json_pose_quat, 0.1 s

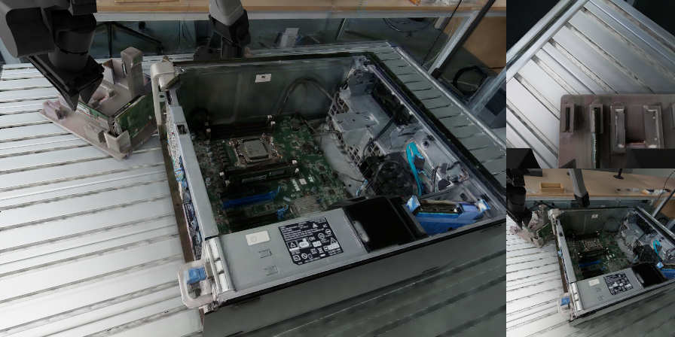R 333 -216 50, -11 -48 -87, -97 24 -1, 27. Camera 746 186 497, -65 -6 -76, -25 96 15
{"arm": {"position": [0.333, -0.216, 0.050], "rotation": [0.197, 0.595, -0.762, 0.163], "gripper": 0.027}}

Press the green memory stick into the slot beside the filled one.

{"arm": {"position": [0.325, -0.210, 0.032], "rotation": [0.208, 0.596, -0.762, 0.145], "gripper": 0.028}}
